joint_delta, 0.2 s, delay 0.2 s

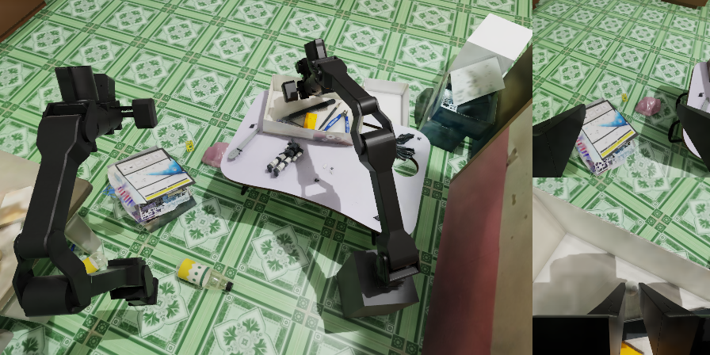R joints 13 145 127 -39 0 0, 603 -174 56, 53 12 -84, 21 -98 0, 9. L joints 0 70 73 -43 1 0, 357 306 289, 77 -3 -64, -3 -100 1, 86. Camera -177 6 873, 49 -3 -87, -7 -100 -1

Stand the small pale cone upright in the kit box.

R500526512493497501493
